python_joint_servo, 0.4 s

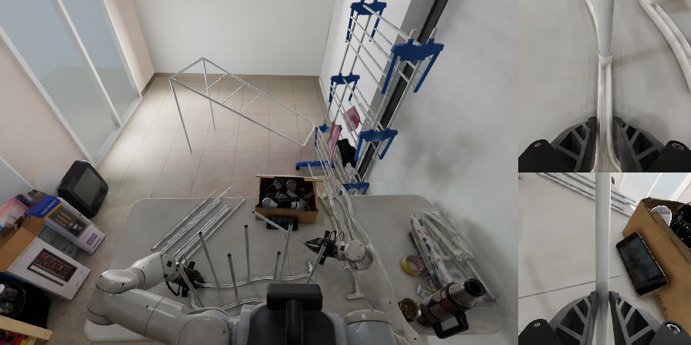R joints -91 -49 85 -111 -2 18 58, 416 -146 140, 43 67 -61, 90 -31 30, 11. L joints 156 16 -102 -89 -33 -24 -38, 268 343 13, -1 -53 -85, -100 3 0, 14. Camera -107 80 1196, 68 1 -74, 3 -100 1
right.servo_j([-1.596, -0.854, 1.487, -1.930, -0.037, 0.307, 1.006])
right.gripper.move(0.011)
left.servo_j([2.728, 0.284, -1.777, -1.553, -0.581, -0.427, -0.655])
left.gripper.move(0.014)

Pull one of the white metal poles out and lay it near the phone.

right.servo_j([-1.422, -0.843, 1.319, -1.884, -0.179, 0.393, 1.040])
right.gripper.move(0.000)
left.gripper.move(0.000)
